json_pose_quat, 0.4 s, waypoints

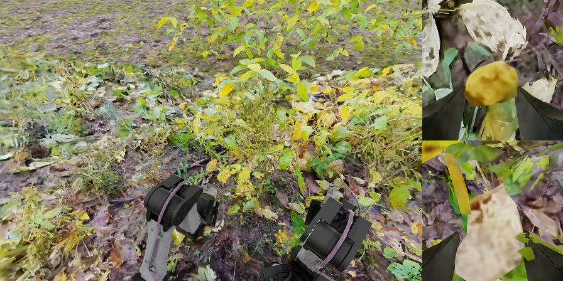R 187 -393 118, 67 -28 -69, -46 -88 -8, 58. L 304 24 57, 70 -30 -65, -40 -92 0, 46. Camera -197 80 987, 71 -10 -69, -14 -99 0
{"right": {"position": [0.187, -0.393, 0.118], "rotation": [0.057, 0.889, -0.234, 0.391], "gripper": 0.058}, "left": {"position": [0.304, 0.024, 0.057], "rotation": [0.086, 0.890, -0.184, 0.409], "gripper": 0.046}}

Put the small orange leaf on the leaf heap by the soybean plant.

{"right": {"position": [0.186, -0.293, 0.136], "rotation": [0.019, 0.875, -0.342, 0.341], "gripper": 0.051}, "left": {"position": [0.391, 0.016, 0.068], "rotation": [0.153, 0.842, -0.320, 0.406], "gripper": 0.040}}
